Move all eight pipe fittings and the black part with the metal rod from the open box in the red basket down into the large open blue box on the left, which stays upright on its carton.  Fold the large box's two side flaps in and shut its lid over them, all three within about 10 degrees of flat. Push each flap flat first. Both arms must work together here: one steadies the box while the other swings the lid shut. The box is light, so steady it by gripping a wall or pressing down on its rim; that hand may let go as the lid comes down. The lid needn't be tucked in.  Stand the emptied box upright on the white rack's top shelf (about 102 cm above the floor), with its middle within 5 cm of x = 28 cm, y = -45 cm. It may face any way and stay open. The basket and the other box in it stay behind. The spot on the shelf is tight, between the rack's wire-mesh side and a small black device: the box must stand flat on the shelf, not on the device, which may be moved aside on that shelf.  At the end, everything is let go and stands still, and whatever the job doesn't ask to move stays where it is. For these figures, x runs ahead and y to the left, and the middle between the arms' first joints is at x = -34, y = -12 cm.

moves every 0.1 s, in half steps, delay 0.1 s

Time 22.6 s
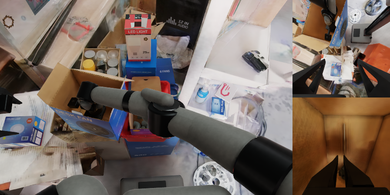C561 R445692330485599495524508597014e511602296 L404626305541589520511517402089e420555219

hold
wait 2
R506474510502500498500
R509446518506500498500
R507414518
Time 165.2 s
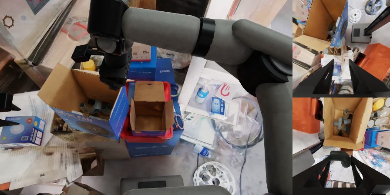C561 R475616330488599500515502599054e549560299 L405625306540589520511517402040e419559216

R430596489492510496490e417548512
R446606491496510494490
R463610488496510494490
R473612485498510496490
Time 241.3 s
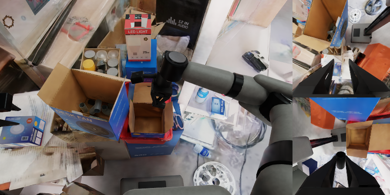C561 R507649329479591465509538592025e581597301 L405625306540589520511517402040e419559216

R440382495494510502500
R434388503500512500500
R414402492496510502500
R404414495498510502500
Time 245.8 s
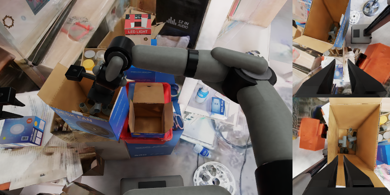C561 R460633324457590504523506597013e555578305 L403629315545588517506517402031e416561230

R606436503536510498495 L507528610496532500492
R594482506526510501495 L523538601496532498492
R576520510518508505500 L534548586494528494492
R546544510512504503500e535486472 L531550558494522492492
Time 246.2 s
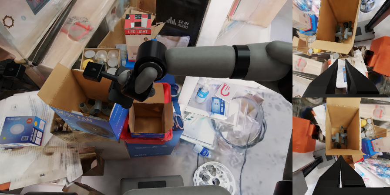C561 R476625323456587524528487595000e572564296 L403632337548587509487517402018e414568255

R520546509506502502500e507488484 L526542541496516492493
R500534506 L513532523498508494495
R494526506 L502524510500504498495
R480508505504498500500e472478497 L506498500502502500495
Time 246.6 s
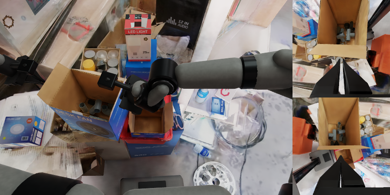C561 R481633324455585528530485594000e575562293 L407639344552585503479517404004e415576267

R470494509e458462492 L512472499
R453478510 L524458497
R442482507500494500500 L524454497504498502500
R444502507e440482505 L534468492
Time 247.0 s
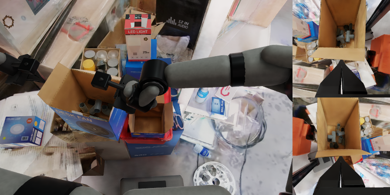C561 R475634326456585530530483594000e568559293 L410636343552586502477516404000e415574265

R448514508e436480501 L541476490
R458524506 L545490488
R460530504498500500500 L543500488500500500500
R476536503e458498500 L541514488
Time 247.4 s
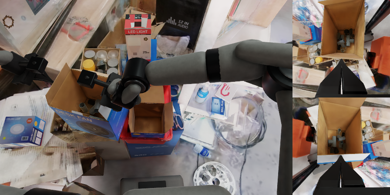C561 R466636328455585529529483594000e557557295 L419633341552586503477517404000e415568259

R486536505e462488492 L539524490
R492522504 L532532492
R490514504502498502500 L524534493500498498500
R496512500e481482485 L516532495
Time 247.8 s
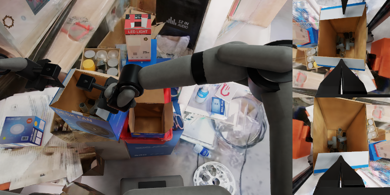C561 R463643329456585529530484594000e551557295 L427638339552585502477517404000e415567256

R500508500e477472479 L508530496
L504530496
L502524498
Re489486487 L502514500
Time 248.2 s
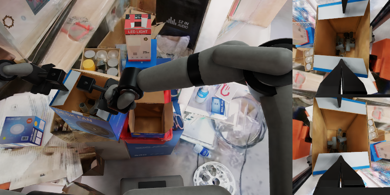C561 R463644329455584529530483594000e549554292 L428643338552585503478517404000e415568257

Re489486487 L502508500
L504504502
L504504502
L504504500
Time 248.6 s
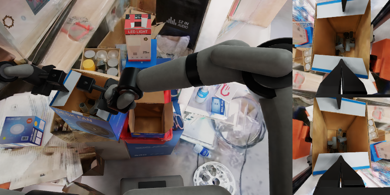C561 R463644329455585529529483594000e547553291 L428644338552585503479517404000e415569257

hold
hold
hold
hold
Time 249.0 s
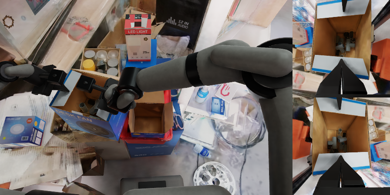C561 R463644329455585529529483594000e547553291 L428644339552585503479517404000e415569257

hold
hold
R512484505500502502500 L500502500500500502536
R522468509502504504500 L500500500500500502536
R547464520505506512500 L498478496500502502527
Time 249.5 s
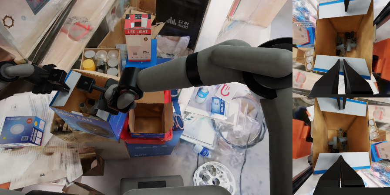C561 R464643328455585528529484594000e549552290 L429643340552585505479519404019e415568257

R563468531507508518500e562472467 L492458496500500502507
R584496544509508524500e573490475 L499448478499500512500
R586508554513504529500 L504440466501500522500
R569536559514502533500 L511456446499502530500
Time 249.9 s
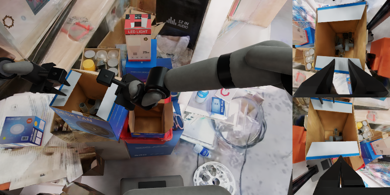C561 R476641334445577533534485593000e560550287 L429639336547588502476515404035e415565252

R555560565514502533500 L509468438496500534500
R535576566516502533500 L509492432492500534500
R525582565518504533500 L509506432490502532500
R519590559519508531500 L506536456493500518500
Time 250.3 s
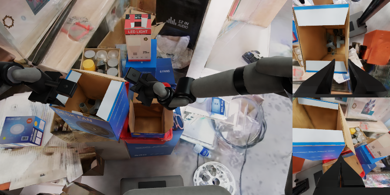C561 R485652347429557540538484591000e570565293 L432637322525597496472504404035e417559240

R510594547517508531500 L501558482496498506500
R492588538515508531500 L494552502
R484586533515508529500e493644520 L498536506502498500500
R459544528511504519500e483598513 L497510512506498500495
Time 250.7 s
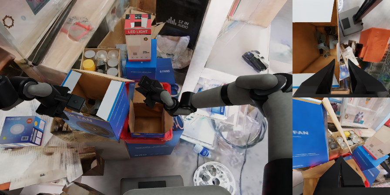C561 R487670357421537549546482587000e570588301 L433648317520598492472498404035e417559240

R443502529508504508500 L498498510504498500495
R446476532508502502500 L498494506502500500490
R458478532508504500500 L498494506502498500490
R492480534504506498500 L498494506502498500490
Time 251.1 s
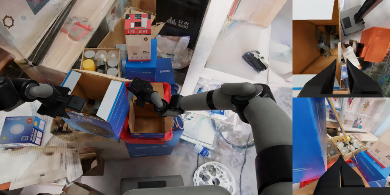C561 R477673360419529550547482586000e565599303 L432649318519598494472499404024e417560240

R512464545506506498500 L500494506502498500490
R522442553506504500500 L500494506502500498491
R523426559506504500500 L500496504500500498493
R524414551506506500500 L500496504500500500495
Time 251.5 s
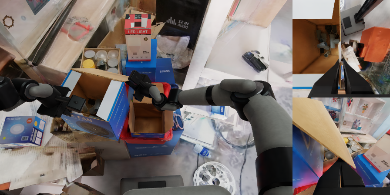C561 R477666366419528551547479586000e565596304 L432649318519598494472500404008e417560240

R516406539506504502500e532454492 L500498500500500500495
R513402531502500500500e535450488
R515404529498498498500
R511406519496498494500
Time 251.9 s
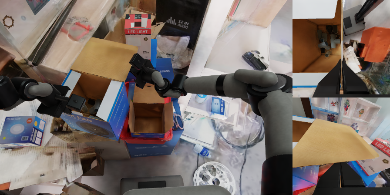C561 R479650372419528551547480586000e569586302 L432648319520598495473500404002e417560240

R507400512494498494500 L500500500500500500505
R498402492494496496500
R495404480496496496500
R492420464494498494500
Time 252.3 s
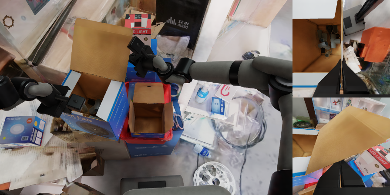C561 R479635370418535546543483589000e572574298 L432648319520598495473500404002e417560240

R488426455494498492500
R486444453494498492500e517460473
R488458455494500494500e515472479
R496476466
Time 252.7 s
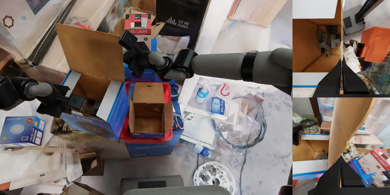C561 R475624359419542540538487591000e574564293 L432648319520598495473500404002e417560240

R501486478498504496500
R505492486
R504494490
R504494490500504496500
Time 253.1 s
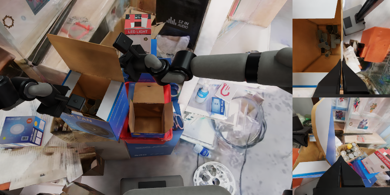C561 R473622353419544538538489592000e575561291 L432648319520598495473500404002e417560240

R504494490
R504492490
R504494490500502496500
R504496492 L500500500500500500527
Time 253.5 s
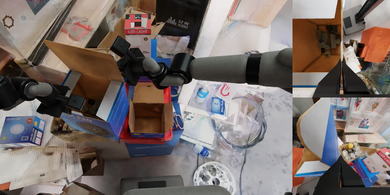C561 R472622349420546538537490592000e575560290 L432648319520598495473500404002e417560240

R504494492 L502500500500500500527
R503496488500502496500 L500500500500500500517
R503498488
R503498486500504496500 L496462500502498500500
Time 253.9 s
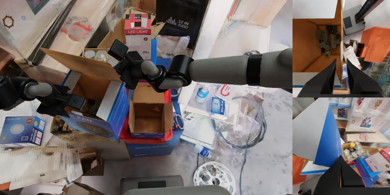C561 R471622345420548536536490593000e575559289 L432648319520598495473500404027e417559240

R501502482498504496500 L492426502504498500500
R497508474498502494500 L468422466506496500500
R494514464500502494500e486486495 L448446423
R492526456500502494500e482490499 L439476401
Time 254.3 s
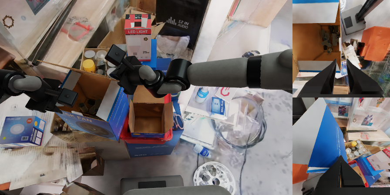C561 R470624340422551535536492593000e574558289 L429637315520598497473503404027e418558232

R484528453500502496500 L444484411498498500500
R486526465 L465486434498502500500
R489530471500502498500 L474490449496502502500
R495532482 L487498469
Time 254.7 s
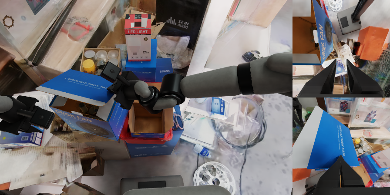C561 R468631331423554534536492593000e571557290 L419634299520598496474501404027e419560217

R493528484502502498500e474498507 L497500488
R496522490e472492503 L502502496
R496516496
R498508506506504498500
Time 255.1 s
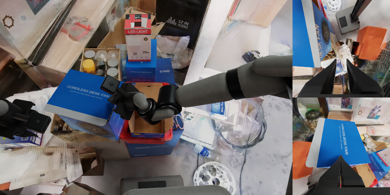C561 R467638326424556533535493593000e567558292 L418633297520598495474500404027e420560214

R500512504
R502512506
R502510508e476488497
R502502508e478484493
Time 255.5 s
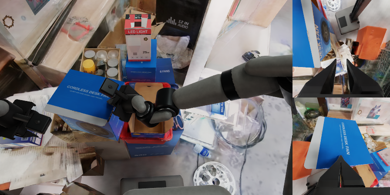C561 R466641326425556534536492593000e565559292 L418633297519598495473500404027e420560214

R500494506
R498492506
R498492506
R498492506
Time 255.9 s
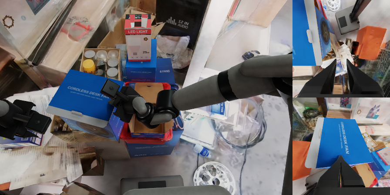C561 R467642326425557535537491593000e563557292 L418633297519598494473500404027e420560214

R500494504
R500496504
R500496504
R500498504
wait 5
R516480501500502500540
R532462504502502500540
R555480485498498498529
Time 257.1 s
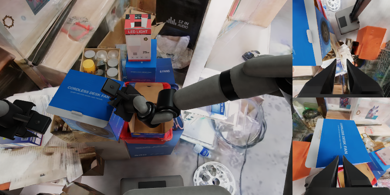C561 R468639326425556536537490592022e564556290 L418633297519598494473500404027e420560214

R570510467492492496508e540472458
R576560456486486489500e533496478
R570582465487482487500
R553598474485480485500
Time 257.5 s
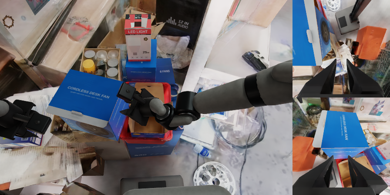C561 R481643321426561528530493595040e571553285 L418633297519598494473500404027e420560214

R551610484485482483500
R541612488487480479500e512564543
R535614484487478477500e512572543
R537614490487482477500
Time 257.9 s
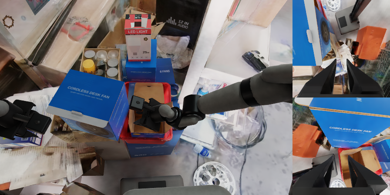C561 R490664319432572513517498598040e572561291 L418633297519598494473500404027e420560214

R542612498491482474500
R533608488493480476500
R537608482493482476500e501574528
R527590483495488484500e513574521
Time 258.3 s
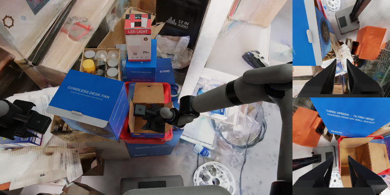C561 R497685320444583503506500600040e569573297 L418633297519598494473500404027e420560214

R517572489494496492500
R514552501498498496500
R506540504502498496500
R502524498e510528502
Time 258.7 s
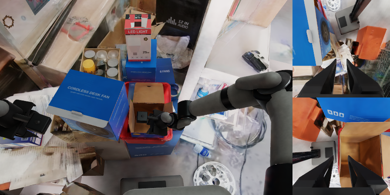C561 R501697321449586501503500600040e570583300 L418633297519598494473500404027e420560214

R498510494e512518501
R500502496
R506504496
R506504496
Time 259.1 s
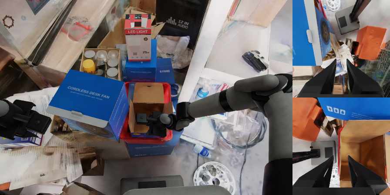C561 R500699321449586501502500600040e571586301 L418633297519598494473500404027e420560214

R506504496
R504502496
R502502498
hold
hold
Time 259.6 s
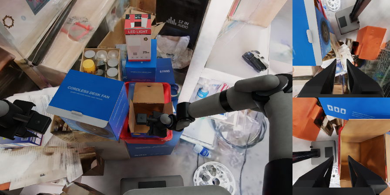C561 R501699320449586501502500600040e571587301 L418633297519598494473500404027e420560214

hold
R500526494498500500500
R500550490496502502500
R496554492
R490544494
R492530504502498502500e504540500
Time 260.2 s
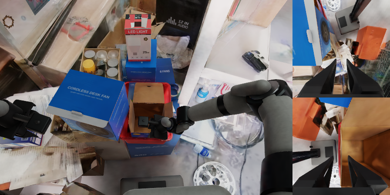C561 R502708320450586500504502600040e571593301 L418633297519598494473500404027e420560214

R496524510e508534498
R496512506502500502492
R502506502500500500492
R498498500500500500485
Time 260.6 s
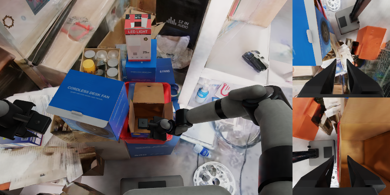C561 R502712320449586501503500600034e572599301 L418633297519598494473500404027e420560214

R498498500500500500485
R498498500500500500485
R498498502500500500489
R498500500500500500491
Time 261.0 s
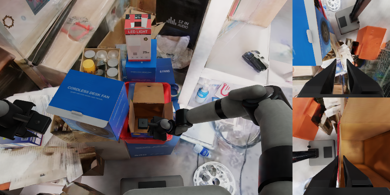C561 R502712320449586501503500600009e572599301 L418633297519598494473500404027e420560214

R498500500500500500495
hold
hold
hold
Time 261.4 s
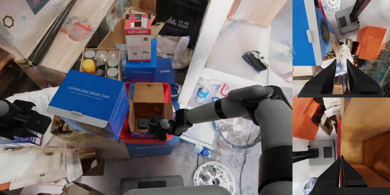C561 R502712320449586501503500600002e572598301 L418633297519598494473500404027e420560214

R504486506
R505470512502500500499
R509452516
R515444519502502500499
R517430515
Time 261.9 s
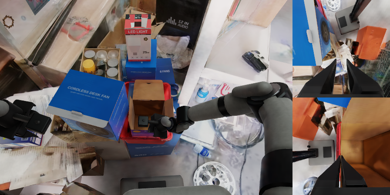C561 R503706322449586502502499600002e573593301 L418633297519598494473500404027e420560214

R518418511
R520412509e535434474
R520414507e538436468
R516412505
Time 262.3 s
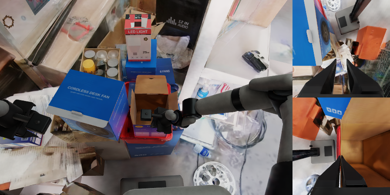C561 R506691322450586502503499600002e578581297 L418633297519598494473500404027e420560214

R514412501
R508424492
R505438484496500502499
R503468486
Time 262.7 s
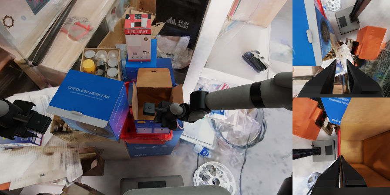C561 R508676321450586503503499600002e583570291 L418633297519598494473500404027e420560214

R500486498
hold
hold
hold
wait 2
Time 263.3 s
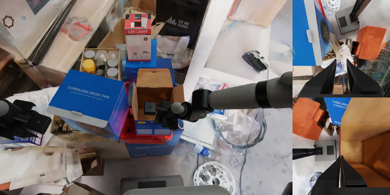C561 R508674320450586501503500600002e583567289 L418633297519598494473500404027e420560214

hold
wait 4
R506488490500502500499
R511478480498504500499
R518470463494508498499
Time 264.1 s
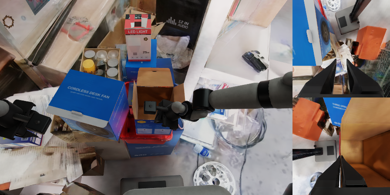C561 R508672319449586501504501600002e584566287 L418633297519598494473500404027e420560214

R522468455492512498499
R533458439490516496499
R541450434490520496499
R553440430490526496499e553464396
